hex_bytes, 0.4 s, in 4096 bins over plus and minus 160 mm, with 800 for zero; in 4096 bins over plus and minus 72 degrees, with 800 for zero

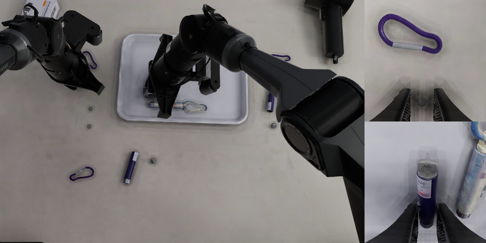R -48 836 357, -41 91 -1, -1 -1 -100, 16. L -201 843 383, 8 99 11, 83 0 -55, 18. Camera 856, 1 94 33, 100 -1 0

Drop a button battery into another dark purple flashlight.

7FA8047FF7F67FC801BAC7F280680B7F77F8807F6D
